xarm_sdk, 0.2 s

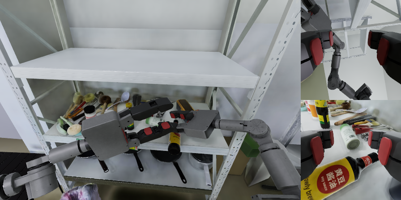R 825 -104 84, 62 67 -41, 76 -64 10, 106. L 567 -68 303, 32 -93 18, -21 12 97, 106. Base. Camera 130 0 623, 87 0 -50, 0 -100 1
right.set_servo_cartesian([825.0, -104.5, 83.8, 165.8, -65.0, 62.8])
right.set_gripper_position(849)
left.set_servo_cartesian([567.0, -67.6, 302.6, 79.5, -8.9, 20.3])
left.set_gripper_position(850)
base.move(0.0, 0.0, 0.0)

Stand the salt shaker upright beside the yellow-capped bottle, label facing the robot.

right.set_servo_cartesian([830.8, -104.2, 73.1, 166.7, -62.8, 61.8])
left.set_servo_cartesian([566.8, -67.7, 302.8, 79.5, -8.9, 20.3])
